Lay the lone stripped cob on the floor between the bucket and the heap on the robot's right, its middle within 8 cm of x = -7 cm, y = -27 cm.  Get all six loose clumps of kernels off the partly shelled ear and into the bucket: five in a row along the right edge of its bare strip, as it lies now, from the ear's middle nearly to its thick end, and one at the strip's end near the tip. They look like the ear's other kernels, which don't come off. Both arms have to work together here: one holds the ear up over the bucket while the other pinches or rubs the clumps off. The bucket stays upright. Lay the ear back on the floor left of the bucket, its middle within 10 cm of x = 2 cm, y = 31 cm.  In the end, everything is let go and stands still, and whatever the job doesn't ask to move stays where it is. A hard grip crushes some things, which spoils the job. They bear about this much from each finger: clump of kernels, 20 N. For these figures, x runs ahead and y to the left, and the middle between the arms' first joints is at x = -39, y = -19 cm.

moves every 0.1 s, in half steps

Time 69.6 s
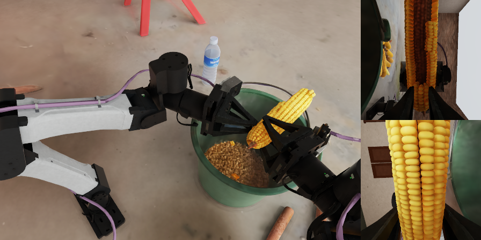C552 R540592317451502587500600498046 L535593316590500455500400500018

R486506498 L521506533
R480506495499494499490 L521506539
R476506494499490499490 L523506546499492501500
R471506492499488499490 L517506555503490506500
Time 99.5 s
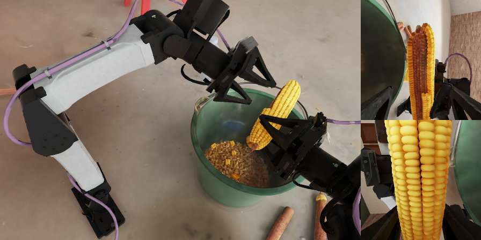C552 R537590316433504574504600498045 L539586332585540465531409472073

hold
L511504491499498501500
L521510487500498503500
L535518481499496504500
L542522485499492504500
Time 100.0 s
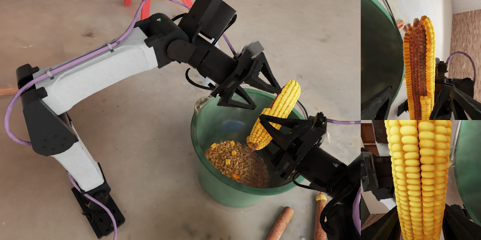C552 R537590316433504574504600498045 L542588328584541465532410471073

L544522492499490504500
L534520499497490503500
L528520505497492503500
L524518504497494500500
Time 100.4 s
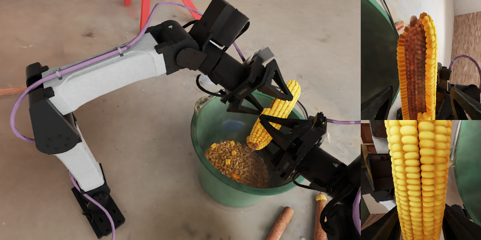C552 R537590316433504574504600498045 L547590326584543467534411471073

L523518502497494500500
L523518499
L520520499
L520522499
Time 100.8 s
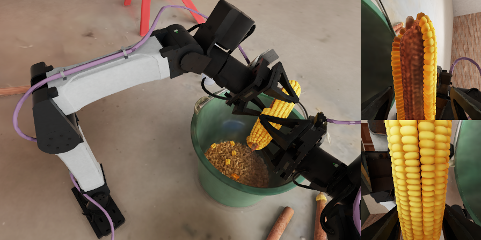C552 R537590316433504574504600498045 L550590325585542468533410470073

L518524501494496503500
L514522502494496503500
L510518504
L507516504
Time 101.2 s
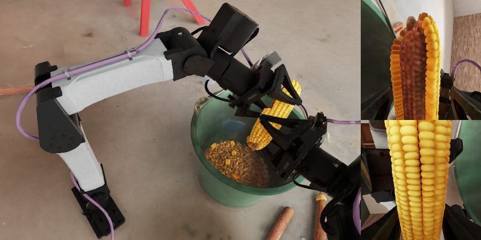C552 R537590316433504574504600498045 L551591325585542468534410471073

L504514504
L504514504
L504514504
L503514503
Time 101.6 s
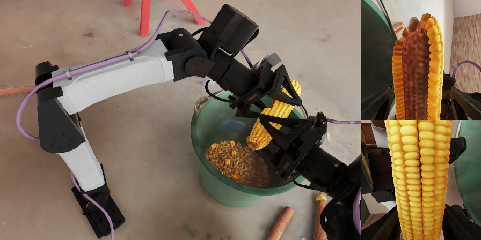C552 R537590316433504574504600498045 L552592325585542468534410472073

L503510503
L501504501
hold
hold
